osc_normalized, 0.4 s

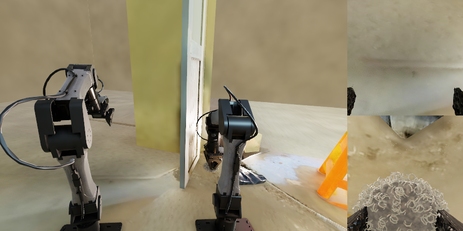R 277 -256 71, -2 0 -100, -100 3 2, 54. L 274 271 298, 45 0 -89, -1 -100 0, 94. Camera -414 -3 540, 96 -7 -28, -7 -100 3

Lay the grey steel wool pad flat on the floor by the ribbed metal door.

[0.034, 0.047, -0.269, -0.010, 0.002, -0.078, 0.20, 0.000, 0.000, 0.000, 0.000, 0.000, 0.000, -1.00]
